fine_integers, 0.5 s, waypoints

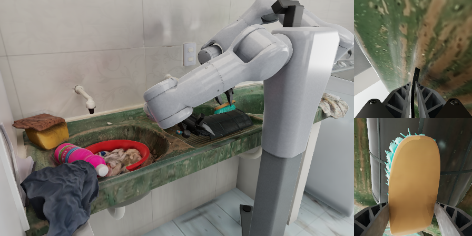R 342 -50 82, -23 -26 -94, 95 16 -28, 47. L 225 137 23, -49 -74 -46, 60 10 -79, 6. Camera -433 753 454, 77 -51 -38, -55 -83 0
34243,-5016,8165,-19547,-23809,5540,4678,22474,13749,2268,-13201,-22808,15923,601

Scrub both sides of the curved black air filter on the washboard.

34188,-5460,8165,-19604,-23805,5690,1244,22462,13710,2269,-13281,-22841,15932,0
